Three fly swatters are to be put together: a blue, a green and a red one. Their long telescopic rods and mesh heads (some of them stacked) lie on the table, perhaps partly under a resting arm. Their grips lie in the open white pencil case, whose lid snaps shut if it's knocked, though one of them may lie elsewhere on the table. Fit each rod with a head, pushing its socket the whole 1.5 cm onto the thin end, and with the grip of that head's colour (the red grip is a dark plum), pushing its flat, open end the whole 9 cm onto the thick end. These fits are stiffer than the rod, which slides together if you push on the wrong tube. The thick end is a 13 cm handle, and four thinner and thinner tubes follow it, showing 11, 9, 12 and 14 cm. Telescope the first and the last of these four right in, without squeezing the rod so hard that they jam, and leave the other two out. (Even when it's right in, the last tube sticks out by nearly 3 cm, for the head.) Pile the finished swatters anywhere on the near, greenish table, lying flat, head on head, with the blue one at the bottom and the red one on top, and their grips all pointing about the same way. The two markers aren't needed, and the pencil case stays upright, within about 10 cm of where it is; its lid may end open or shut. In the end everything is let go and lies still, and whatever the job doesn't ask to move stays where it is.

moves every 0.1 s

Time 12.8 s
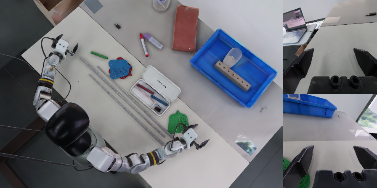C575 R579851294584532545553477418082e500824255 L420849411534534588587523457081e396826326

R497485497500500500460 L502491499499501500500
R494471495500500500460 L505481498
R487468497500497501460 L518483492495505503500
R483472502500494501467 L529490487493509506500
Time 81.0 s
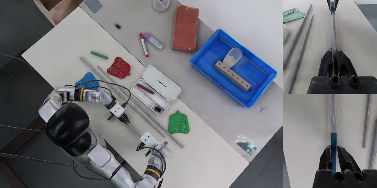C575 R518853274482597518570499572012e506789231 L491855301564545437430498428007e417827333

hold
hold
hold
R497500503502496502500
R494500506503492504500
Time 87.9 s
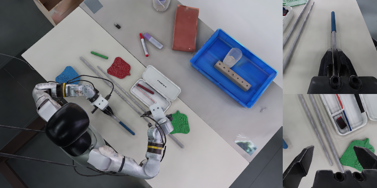C575 R525845305492595529591495541081e515800252 L472854311565551444436497423007e398821335

R534502514499517497500 L477497515500497498500
R535502513498517497500 L487500511500498497500
R535501514499517496500 L493504508
R533501513499516496500 L494507507
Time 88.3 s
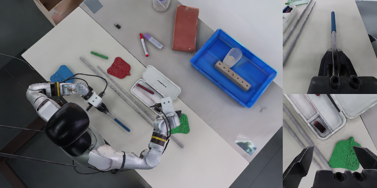C575 R537846312500596529598494521081e515801262 L466854315568549445438498422007e392818333

R523500506499511497500 L495506505
R519499505499509498500 L497506504
R518498507499508497500 L498507503500499500500
R518498508500507497500 L498507502
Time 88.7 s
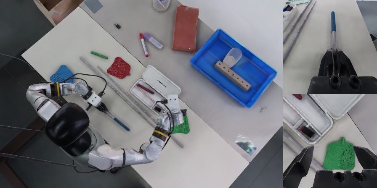C575 R543847315504596528599493510081e515800268 L466855315568548445438499421007e392818333

R516498505499506497500 L497507502
R514498505500505498500 L497506502
R512497505500504498500 L497506501
R511497505500504498500 L497506500
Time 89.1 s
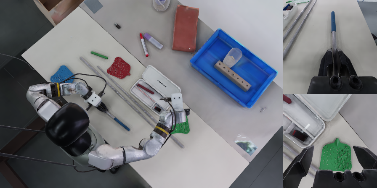C575 R546848317506596527600492503081e515799272 L466856316569548445438499421007e392819332

R511496505500504497500 L498505500
R511497505499504497500 L498506501
R509496503499502497500 L497505501
R506496501 L497504501
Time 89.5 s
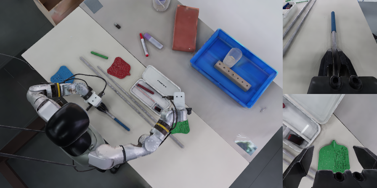C575 R549848318508596527600492499081e514799276 L466857316569548445438499421007e392819332

R504496501 L498503501
R504496501 L498503501
R504496501 L498503501
R503495502 L498502500
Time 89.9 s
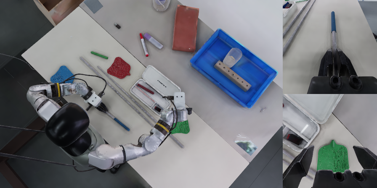C575 R549848318509596527600491500081e514799276 L465857316569548445438499421007e392819332

R502496501 L498502500
R501498501
hold
hold
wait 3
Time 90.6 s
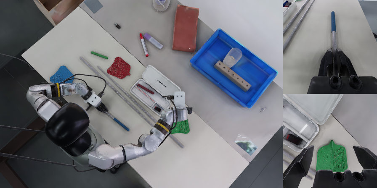C575 R549847318510596526599489500081e514798276 L465858316568548445438498421007e392819332

L500500500499500499508
L500500500499500499508
L501500500500500500506
hold
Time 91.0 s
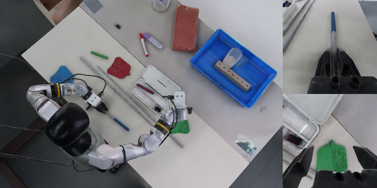C575 R549847318510596526599489500081e514798276 L465858316568548445438498421013e392819332

hold
L501498500
L502484500
L503470500
